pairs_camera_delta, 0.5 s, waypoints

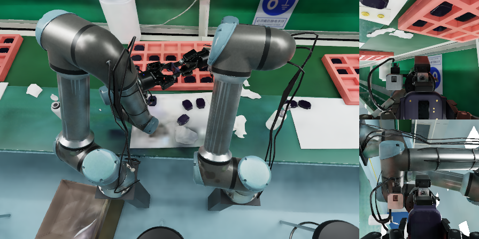R -15 -221 925, -84 40 -35, 11 -52 -85, 46. L -24 -217 920, 84 -41 36, -53 -75 39, 61. Camera 930, 0 -47 -88

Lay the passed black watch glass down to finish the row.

R: position x=-1 y=-1 z=+1 rotation rx=+0.0 ry=-0.1 rz=+0.1 grip=+18 | L: position x=+0 y=+0 z=+0 rotation rx=+0.0 ry=+0.0 rz=+0.1 grip=-40
